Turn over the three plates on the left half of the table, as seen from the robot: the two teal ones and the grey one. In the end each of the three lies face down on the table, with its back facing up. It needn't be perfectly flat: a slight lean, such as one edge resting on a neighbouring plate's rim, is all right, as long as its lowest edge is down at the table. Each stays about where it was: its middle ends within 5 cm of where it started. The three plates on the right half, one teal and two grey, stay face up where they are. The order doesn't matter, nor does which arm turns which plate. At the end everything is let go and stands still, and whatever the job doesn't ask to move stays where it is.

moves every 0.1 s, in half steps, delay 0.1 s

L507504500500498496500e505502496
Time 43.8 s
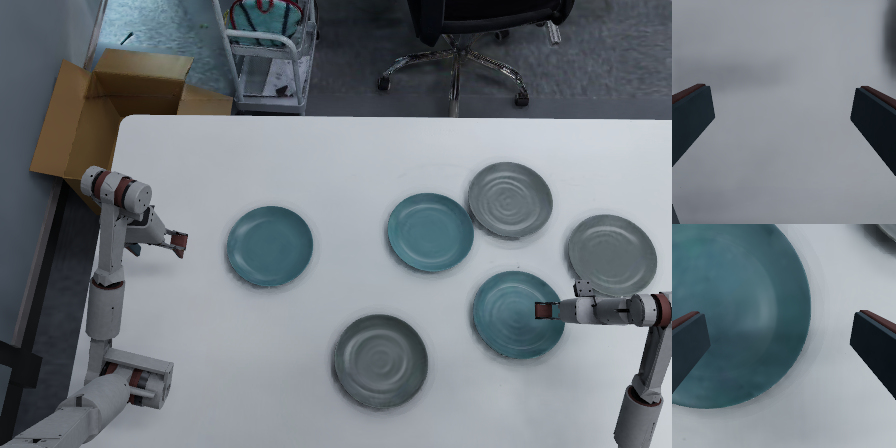C566 R605786329500597526600501496079e619773252 L410779357503600503600498494079e400760294

L527514503500494481500e520510487
L550524504502488463500e538520474
L567530503504482450500e554526461
L573530502502476442500e564528453
L570524502503470440500e567526451
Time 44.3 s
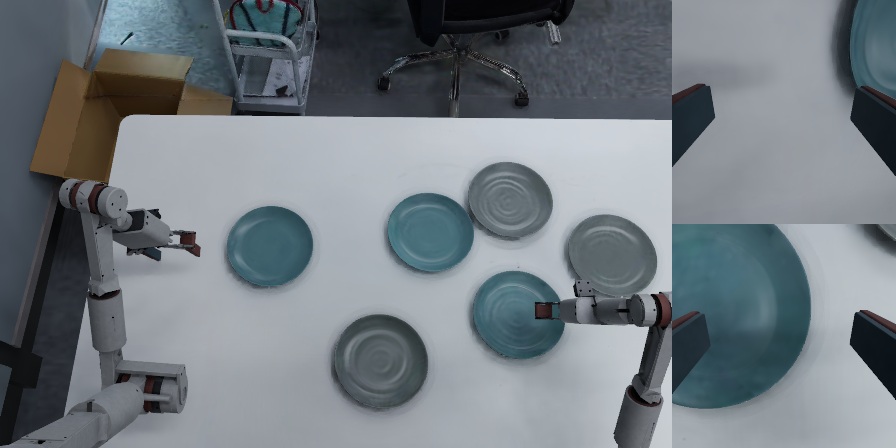C566 R605786329500597526600501496079e619773252 L421784358531595507595468502079e408764288

L560516503504468443500e569522449
L544512502502470449500e563516455
L528510501502474461500e549510465
L514506500501484477500e531506477
L504504500498494492500e513502491
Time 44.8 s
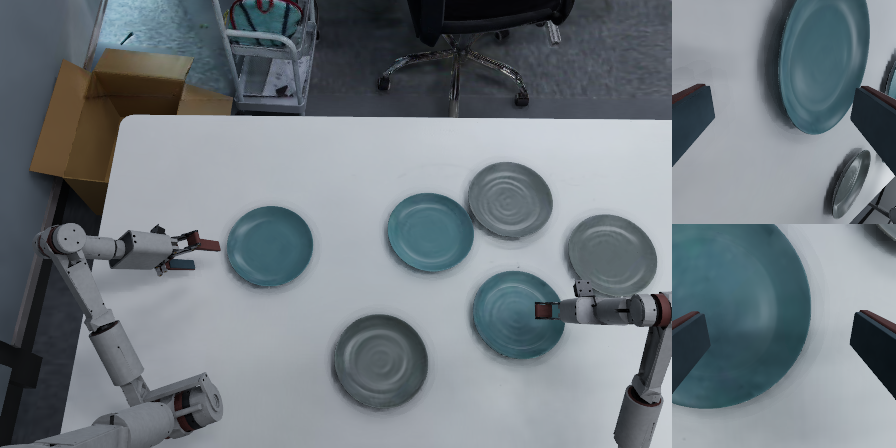C566 R605786329500597526600501496079e619773252 L433787359566572522569431521079e422768278

hold
hold
hold
hold
L509508504500498500460
L518516509500498500460
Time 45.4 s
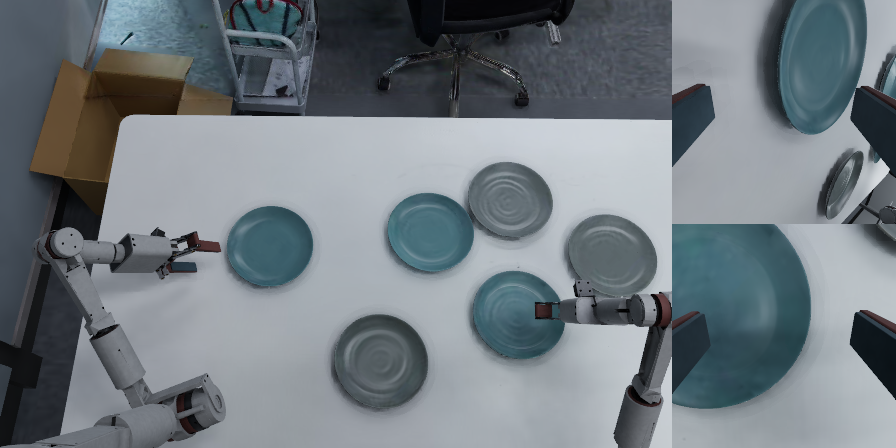C566 R605786329500597526600501496079e619773252 L434787359567571523567429523074e423769276

L522516510500500500460
L521518509500502500473e483510482
L521518509500500500489e477512480
L516522505
L514514504
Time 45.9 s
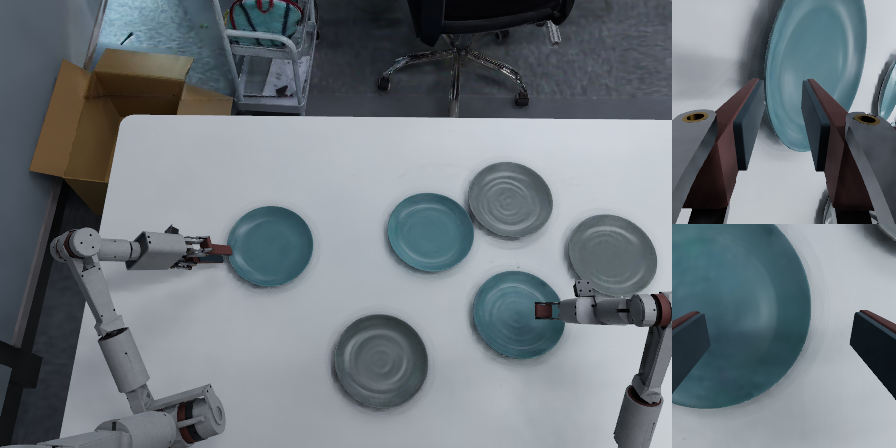C566 R605786329500597526600501496079e619773252 L440791362567570523567429523024e423770273

L514514504
L517520506e479510484
L511514502e469510485
L506512499499502502493
L511512505500500500493
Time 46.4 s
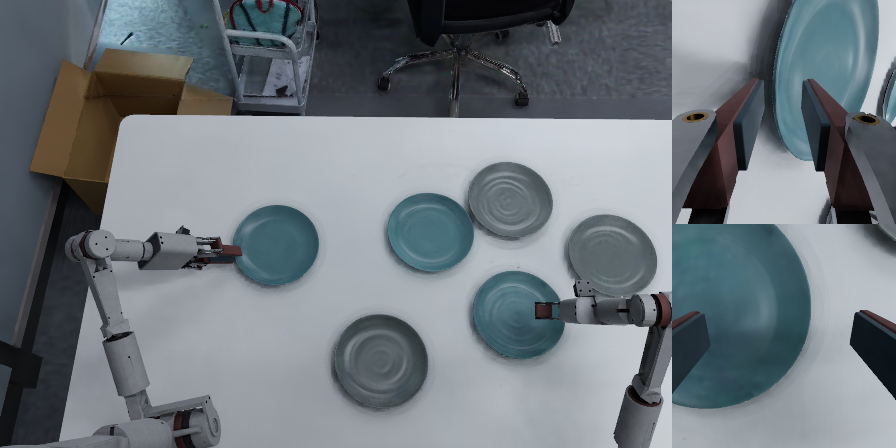C566 R605786329500597526600501496079e619773252 L443795363567571523567429523022e421772270

L509508504500500500477
L503502499500500500481e489502495
L500500500500500500492e486502496
hold
hold
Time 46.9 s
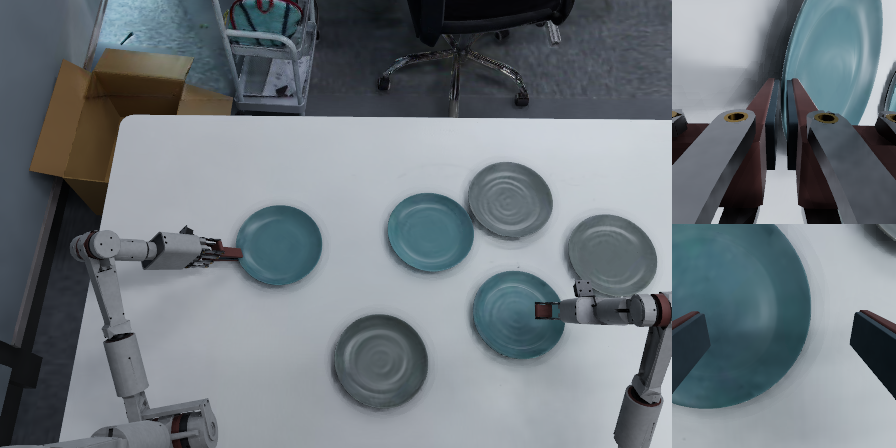C566 R605786329500597526600501496079e619773252 L445796363567570523567429522004e420772270

hold
L502488501501500498496
L504476500502500494496
L506472502508506495496
L505472503514512497496e471504498
L505472503522520500496e458504495
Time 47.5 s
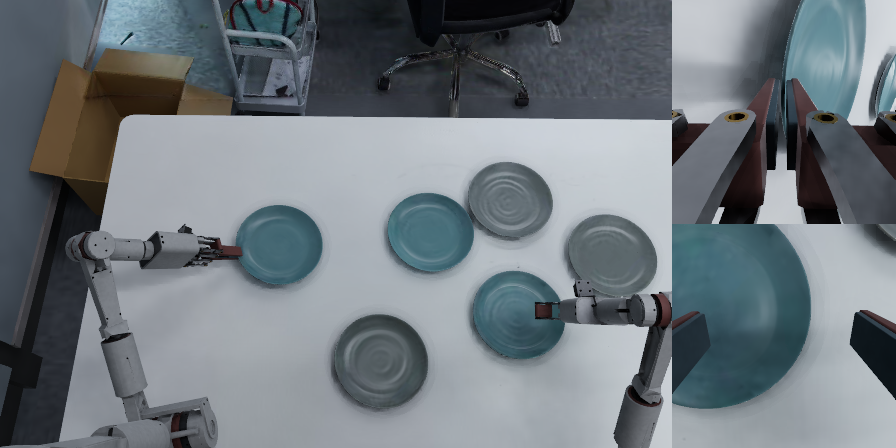C566 R605786329500597526600501496079e619773252 L446792363570568524565426518004e419772270

L502474501528524504497
L504474500528524504497
L506474502528524504497
L505474503531524503497
L508472503531524503497
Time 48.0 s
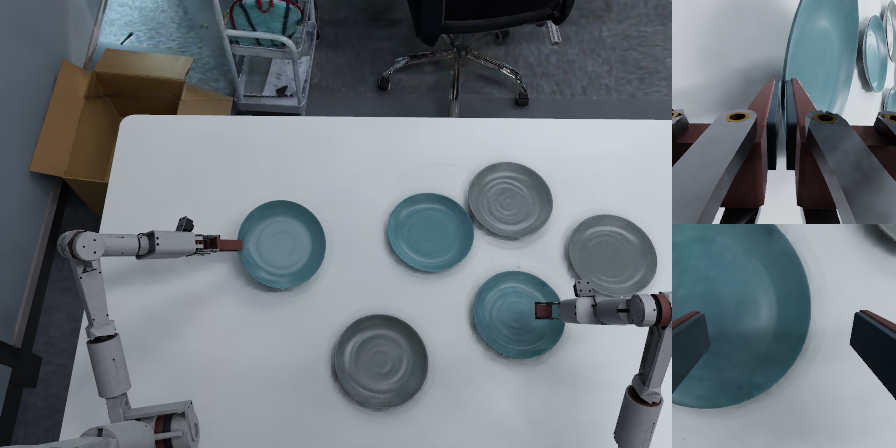C566 R605786329500597526600501496079e619773252 L447784364574563525567428483003e411772270

L508474503528522504497
L508474503529522502497
L508474503531522503497
L509474504531522503497
L512474503531522503497
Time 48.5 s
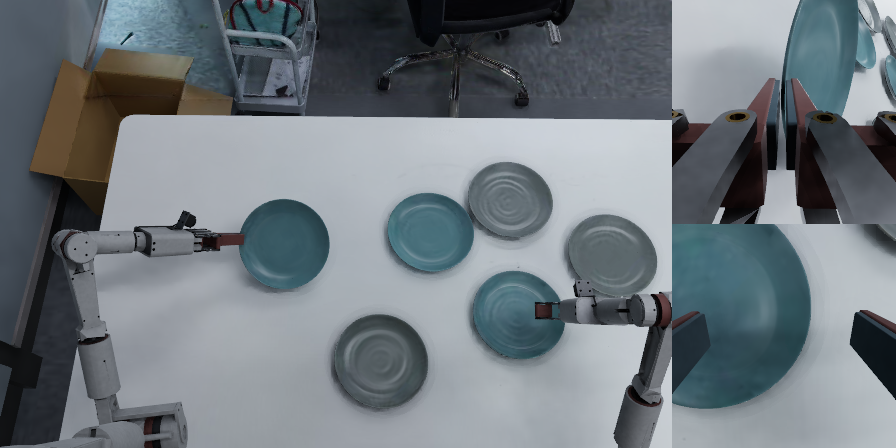C566 R605786329500597526600501496079e619773252 L449777365577558527562440449003e406772270

L509474504530522505497e497498505
L512474503532520506497e498498506
L514474504533520504497
L514476504531520503497
L511476505531520503497
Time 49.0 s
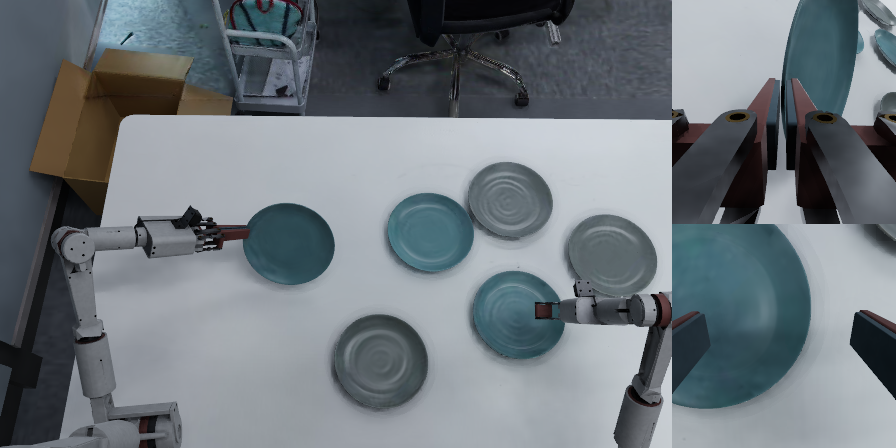C566 R605786329500597526600501496079e619773252 L453770366580553527551463423003e403772271

L514476504533520504497
L514476504533518504497
L516476505533518504497
L516478505533518504497e506498506
L517478506533518504497e508498505
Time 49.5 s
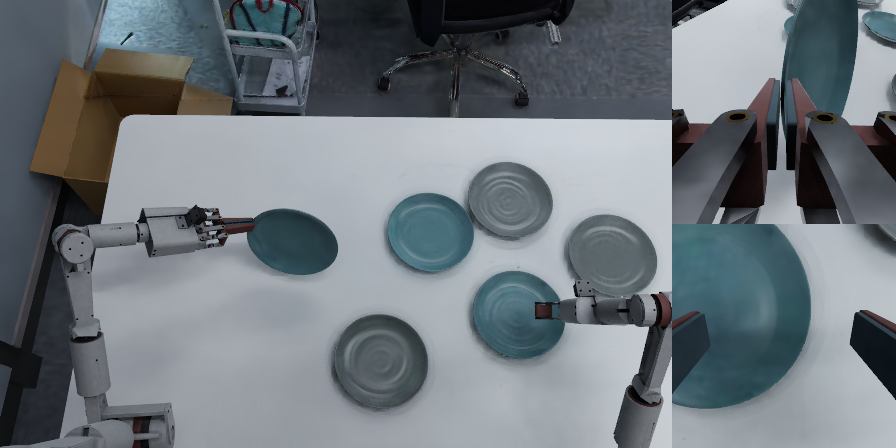C566 R605786329500597526600501496079e619773252 L456765367583548528536492407003e401772271

L517478506533518504497
L518478505533518504497
L518480505533516504497
L511488505547522511497
L504498500559530519497
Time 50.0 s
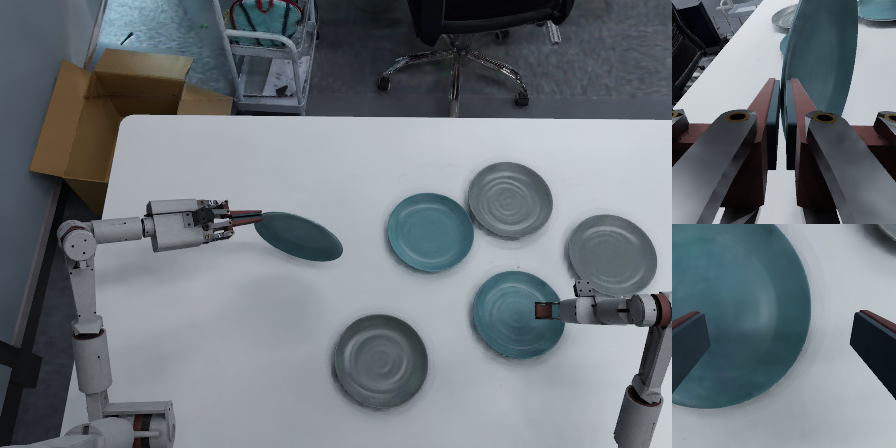C566 R605786329500597526600501496079e619773252 L461758369586542529519527406003e400771272

L499502497572536525497
L498502499583540530497
L498502499585542531497e469496497
L501502498586544529497e472494499
L500500500572536525497
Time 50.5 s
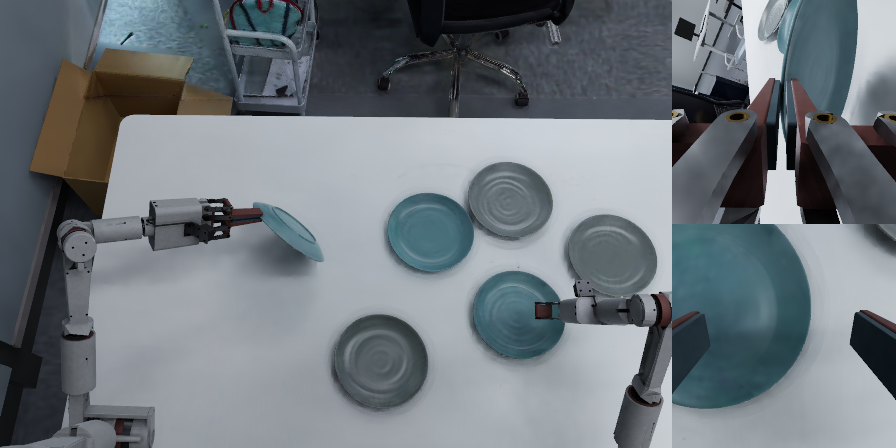C566 R605786329500597526600501496079e619773252 L461758369586542530475584452003e391770271

L498502499556528520497
L500500500530516510497
L498502499
hold
hold
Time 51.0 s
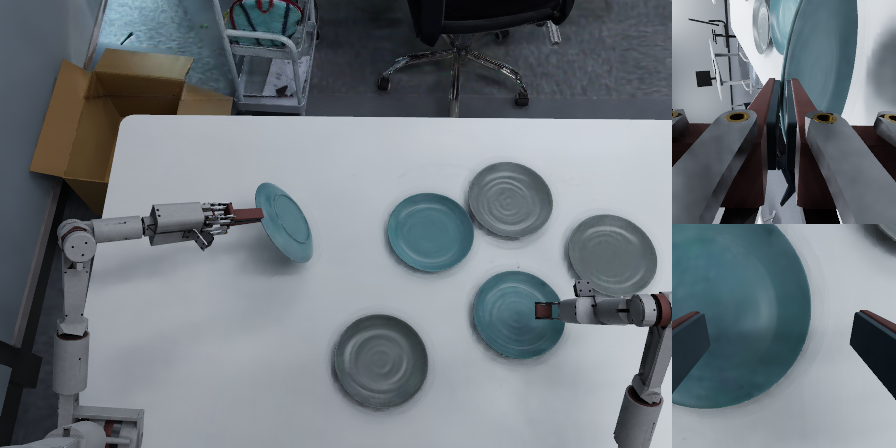C566 R605786329500597526600501496079e619773252 L461758369586542529460591487003e387769271

hold
L501512498
L501524498
L500520500
L500512500
L500512500
L503506502500498500514
